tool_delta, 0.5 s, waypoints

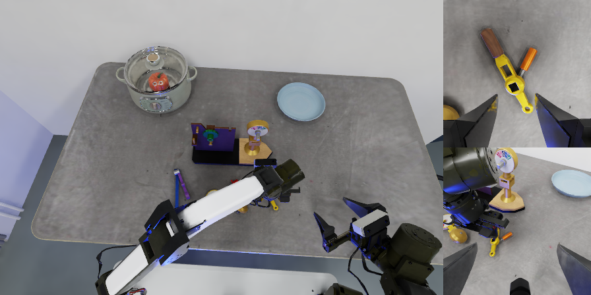R 287 609 140, -36 52 77, 91 1 42, 87. L 168 760 219, 21 97 16, 98 -20 -6, 40. Camera 820, 1 89 46, 100 -1 0

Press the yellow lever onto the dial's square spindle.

R502496498502502499501 L499497504501499500499
